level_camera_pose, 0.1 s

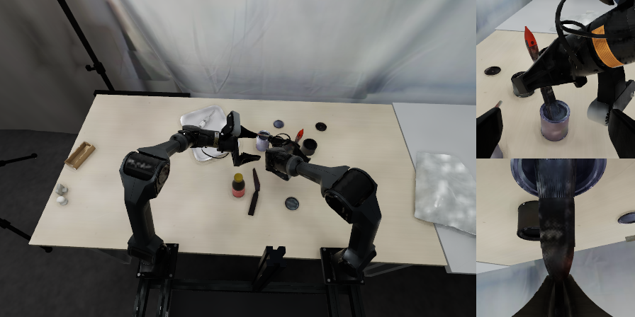R 209 799 536, 47 61 64, -79 -2 61, 6. L 57 745 498, 96 27 7, 8 -1 -100, 87. Camera 931, 0 86 52, 100 0 0
R552700384547561564421498561006 L514686375596527507508499400087

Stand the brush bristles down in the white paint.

R551704384546562563420499560000 L514686375596527507508499400088
